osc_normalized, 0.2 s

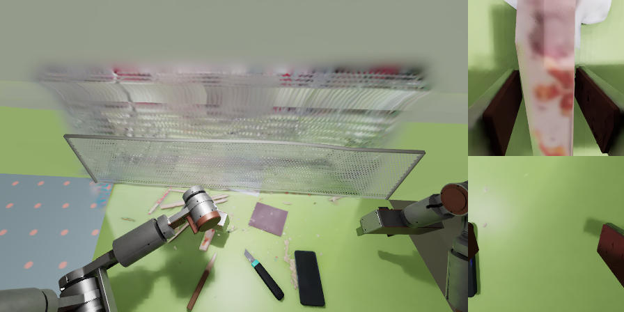R 382 -426 164, 25 1 -97, -1 -100 -1, 84. L 474 94 17, 19 -6 -98, -33 -95 0, 37. Base. Camera 61 -1 814, 71 1 -71, 1 -100 -1

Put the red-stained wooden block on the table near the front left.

[0.000, 0.000, 0.000, 0.000, 0.000, 0.000, -1.00, 0.000, 0.000, 0.000, 0.000, 0.000, 0.000, 0.47, 0.000, 0.000, 0.000]
